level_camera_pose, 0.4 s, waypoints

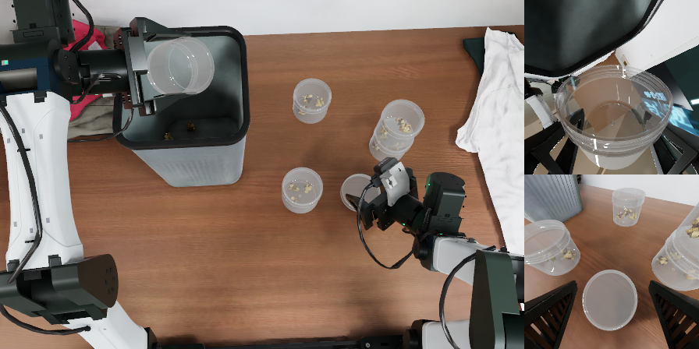R 218 873 312, -54 53 66, 79 3 62, 94. L -111 535 373, 88 35 32, -10 -51 85, 80. Camera 922, 0 93 36, 100 0 0
R555718328446553566579503562094 L472634343588535532490449585080

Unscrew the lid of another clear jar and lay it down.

R569693336498553585600503501095 L472634343588534532489450586039
